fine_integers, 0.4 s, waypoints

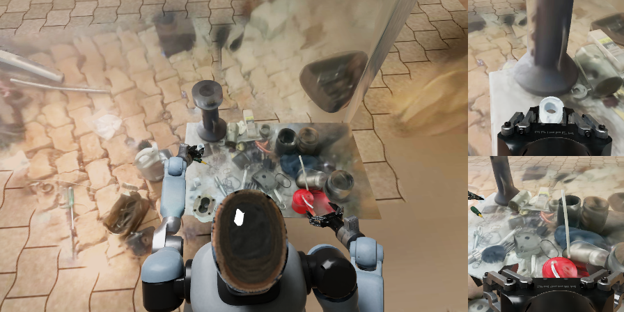R 295 -327 255, 77 23 -59, 27 -96 -3, 104. L 732 169 95, 73 -32 -61, -40 -92 -1, 35. Camera -104 27 1370, 51 -2 -86, -7 -100 -2
29456,-32740,25547,-26581,-3418,-13403,10360,73193,16897,9464,26114,-5556,12926,3545

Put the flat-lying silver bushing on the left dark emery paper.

29456,-32740,25547,-26581,-3417,-13403,10360,78680,14399,5543,26844,-4798,12444,0
